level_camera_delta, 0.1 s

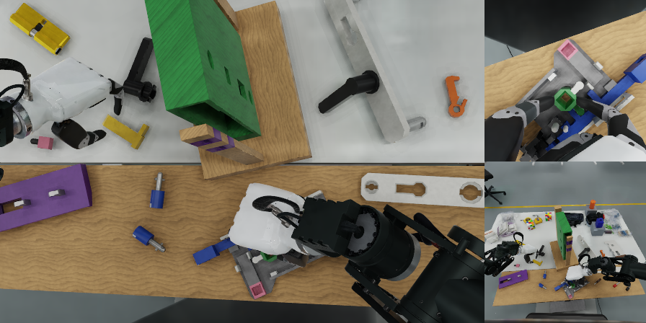R -137 826 -55, -5 94 -35, -94 7 32, 23, tips -3 114 204, -4 158 210, -13 120 143, -34 125 144, -52 130 146. L -377 831 133, 13 95 -27, 53 17 83, 31, tips 11 109 206, 12 161 211, 20 119 144, 41 125 145, 59 131 146. Camera 859, -21 97 8, 98 21 0

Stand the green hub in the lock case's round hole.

R499503499500500500477t500499500i500500500 L500500500500500500497t500500500i500500500m500500500
